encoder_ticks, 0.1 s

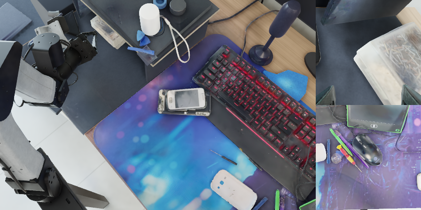R joints -13 78 97 -84 -6 -11, 276 -278 311, 44 0 -90, -2 -100 -1, 98. L joints 45 106 26 56 11 -34, 318 498 58, 78 49 -40, 63 -53 57, 58. Camera 159 8 746, 24 27 -93, 75 -66 0
1894,2930,3156,1092,1979,1927,98,2557,3255,2348,2683,2177,1665,58

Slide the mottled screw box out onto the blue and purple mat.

1894,2930,3156,1092,1979,1927,98,2539,3330,2432,2705,2148,1654,57
